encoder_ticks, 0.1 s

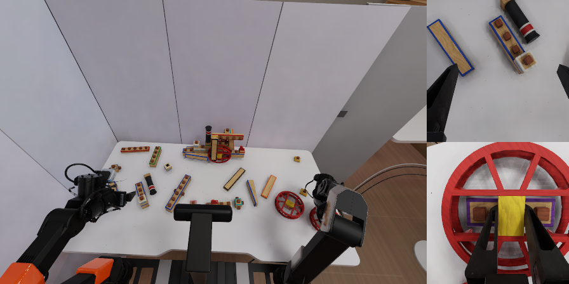R joints -28 101 -57 36 -28 76, 208 -529 39, -12 -50 -86, -96 26 -2, 24. L joints -1 60 -51 34 0 1, 225 327 175, 69 -1 -72, -3 -100 -1, 97. Camera -100 -13 808, 70 -1 -72, 3 -100 4
1735,3195,1401,2459,1731,2916,24,2037,2729,1463,2433,2052,2061,97

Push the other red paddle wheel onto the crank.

1736,3196,1399,2467,1735,2918,0,2037,2729,1463,2433,2052,2061,97
